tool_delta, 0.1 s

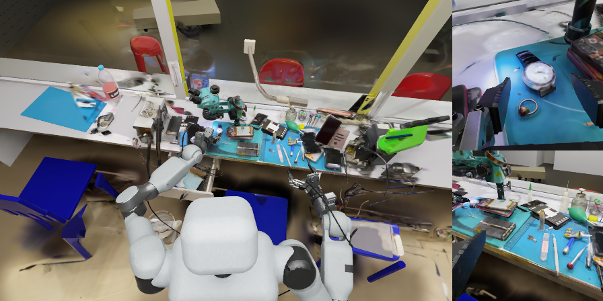R 309 993 542, -26 25 93, 96 -2 27, 100. L -79 1164 872, 35 50 80, 92 -1 -39, 57. Camera 1215, -1 84 54, 100 2 0

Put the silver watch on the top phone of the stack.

L497500515500500500501
